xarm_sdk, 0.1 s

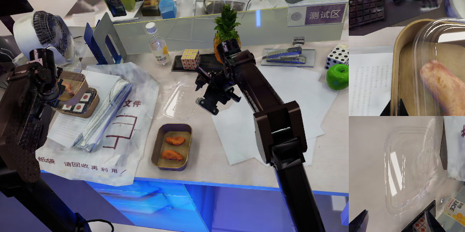R 506 13 89, 16 66 -73, 20 70 68, 52. L 390 484 207, 30 55 -78, 95 -20 23, 2. Camera -121 -192 834, 55 31 -77, 18 -95 -24
right.set_servo_cartesian([505.7, 13.3, 89.1, 137.0, -0.9, 165.1])
right.set_gripper_position(503)
left.set_servo_cartesian([389.6, 483.9, 207.2, 163.9, -35.5, 87.9])
left.set_gripper_position(22)

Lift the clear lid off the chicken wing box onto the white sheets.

right.set_servo_cartesian([505.8, 13.5, 89.1, 137.0, -0.9, 165.1])
right.set_gripper_position(501)
left.set_servo_cartesian([391.7, 450.5, 208.0, 164.0, -35.4, 82.2])
left.set_gripper_position(0)
